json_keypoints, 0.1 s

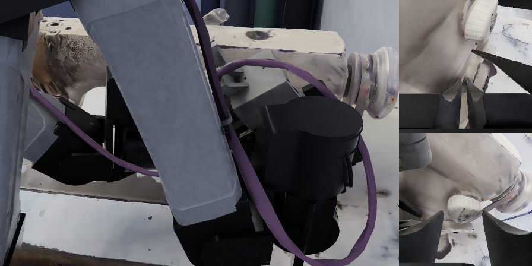R 245 -503 133, 100 -1 0, 0 -80 60, 57. L 257 -457 71, 41 -90 -13, -91 -41 0, 7. Camera -191 -429 421, 82 12 -57, 14 -99 1
{"right": {"points": [125.4, -501.9, 133.5, 245.5, -471.8, 109.9, 245.2, -533.9, 156.2]}, "left": {"points": [208.3, -348.0, 87.4, 244.8, -461.9, 71.4, 269.0, -451.1, 71.4]}}

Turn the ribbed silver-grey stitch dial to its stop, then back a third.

{"right": {"points": [130.3, -504.4, 133.5, 250.4, -474.6, 109.9, 250.1, -536.1, 156.6]}, "left": {"points": [207.1, -343.8, 65.0, 243.9, -456.5, 42.0, 267.5, -445.8, 42.1]}}
